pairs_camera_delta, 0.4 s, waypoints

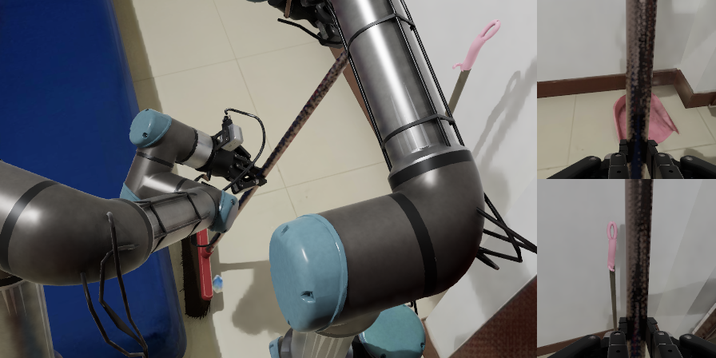R 147 -236 898, 75 37 55, 3 81 -58, 21. L -21 -5 1207, 67 30 68, 17 83 -53, 22. Camera 1458, 0 -54 -84

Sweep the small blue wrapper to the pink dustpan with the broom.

R: position x=+1 y=+2 z=+3 rotation rx=-0.2 ry=+0.0 rz=+0.1 grip=-21 | L: position x=+0 y=+2 z=+3 rotation rx=+0.1 ry=+0.1 rz=+0.0 grip=-21
